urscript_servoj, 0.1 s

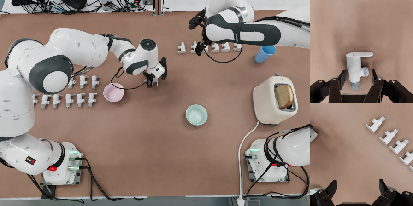R joints 17 12 15 -112 -2 123 -12, 506 -218 221, -1 0 -100, 72 -70 0, 88. L joints -29 39 -19 -107 20 142 29, 432 69 15, -1 0 -100, -100 -1 1, 58. Camera -88 40 1025, 35 0 -94, -1 -100 -1
servoj([0.2980, 0.2163, 0.2552, -1.9585, -0.0432, 2.1537, -0.2151]) # right
rq_move(1) # right
servoj([-0.5110, 0.6811, -0.3309, -1.8758, 0.3526, 2.4796, 0.5111]) # left
rq_move(87) # left

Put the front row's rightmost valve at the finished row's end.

rq_move(0) # right
servoj([-0.5088, 0.6751, -0.3332, -1.8813, 0.3512, 2.4771, 0.5131]) # left
rq_move(88) # left
